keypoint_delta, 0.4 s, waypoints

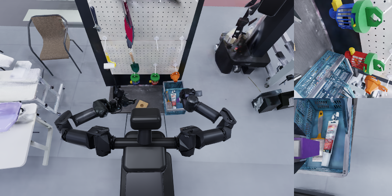R 284 1225 620, -7 97 23, 12 23 -97, 30. L -130 1185 620, 62 50 61, 76 -16 -63, 80. Camera 1480, 0 89 46, 100 0 0

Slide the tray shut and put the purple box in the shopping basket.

R512498508514513454506495511 L498500502502500500494500504
